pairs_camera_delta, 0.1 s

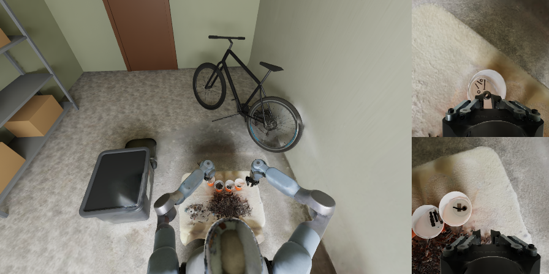R 318 358 1304, -1 60 80, 96 23 -17, 18. L 33 330 1405, 9 46 88, 78 -59 23, 15. Camera 1356, -1 -67 -74

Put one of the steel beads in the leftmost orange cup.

R: position x=+0 y=+0 z=+0 grip=-1 | L: position x=-3 y=+11 z=+35 rotation rx=-0.3 ry=-1.0 rz=+0.0 grip=-15
